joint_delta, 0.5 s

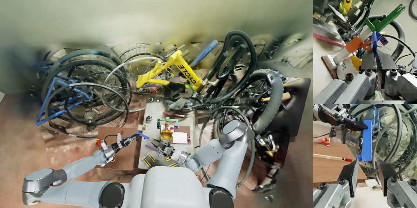R joints -153 -61 52 125 26 27 65, 305 78 170, 47 88 -8, 84 -41 37, 28. L joints 158 1 -67 -110 -111 -24 55, 342 184 194, 55 -84 4, -57 -33 75, 5. Camera 79 34 1187, 46 3 -89, 5 -100 -1

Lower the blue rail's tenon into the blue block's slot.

R500500500500500500500501 L519506518482458475507495
